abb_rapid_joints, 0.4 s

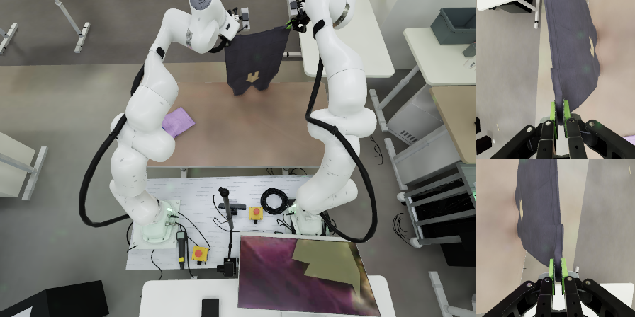R joints 11 19 -13 -59 32 103 -107, 730 -286 465, 41 45 -79, 83 18 53, 12. L joints -46 21 17 -60 0 117 53, 662 -8 466, 56 -22 -80, -83 -19 -53, 12. Camera -240 -25 1150, 41 -1 -91, -3 -100 0
T_ROB_R: MoveAbsJ [10.5,19.2,-13.5,-59.4,32.0,103.3,-107.1], vmax, fine, tool0;
T_ROB_R: g_MoveTo 11.5;
T_ROB_L: MoveAbsJ [-46.2,21.0,17.2,-59.7,0.0,116.9,53.2], vmax, fine, tool0;
T_ROB_L: g_MoveTo 11.6;

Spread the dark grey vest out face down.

T_ROB_R: MoveAbsJ [10.1,19.4,-13.9,-58.7,28.4,90.6,-102.5], vmax, fine, tool0;
T_ROB_R: g_MoveTo 0.0;
T_ROB_L: MoveAbsJ [-43.8,20.9,14.3,-59.3,-8.8,106.4,51.6], vmax, fine, tool0;
T_ROB_L: g_MoveTo 0.0;
